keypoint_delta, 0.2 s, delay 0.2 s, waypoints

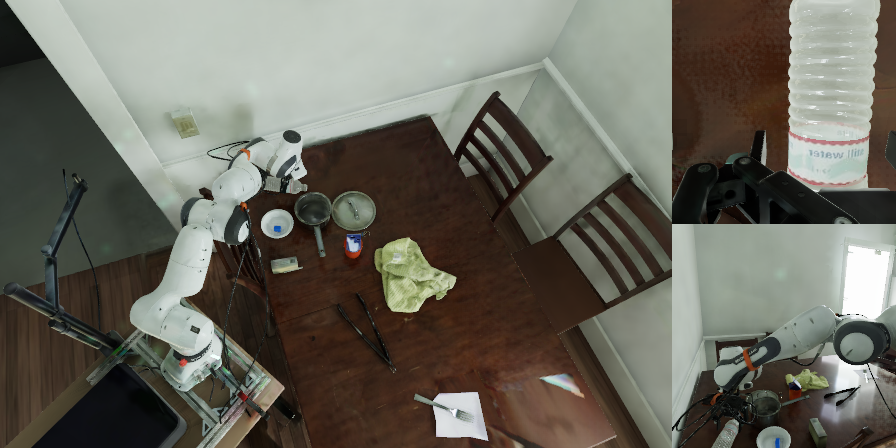R -227 1641 1026, -19 98 2, 14 1 99, 88. Camera 1692, 0 89 45, 100 0 0

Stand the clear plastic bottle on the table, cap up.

R544524499457488501455487511
